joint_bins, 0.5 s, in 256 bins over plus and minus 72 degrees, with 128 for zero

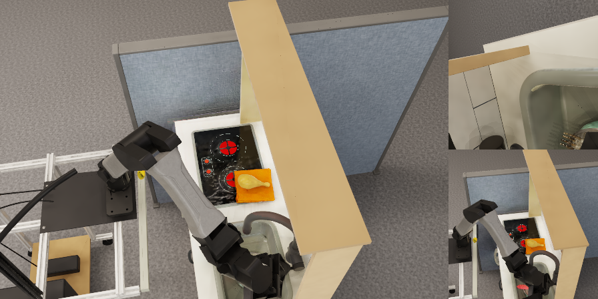R joints -52 124 81 -13 -26 59, 381 -321 100, 65 -14 -75, -73 18 -66, 40. Camera 189 -686 1124, 9 58 -81, 99 -17 -1

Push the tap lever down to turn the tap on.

128 127 128 127 128 128 135
